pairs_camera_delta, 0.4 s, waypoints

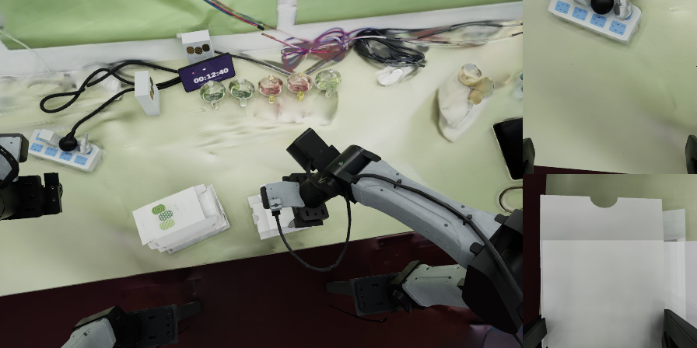R 63 82 735, -41 44 80, -22 -90 38, 67. L -414 31 577, -24 -8 97, 97 -7 24, 94. Camera 809, 0 -32 -95

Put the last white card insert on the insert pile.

R: position x=+3 y=+8 z=+7 rotation rx=-1.5 ry=-0.1 rz=-1.0 grip=-2 | L: position x=+0 y=+0 z=+0 grip=+1
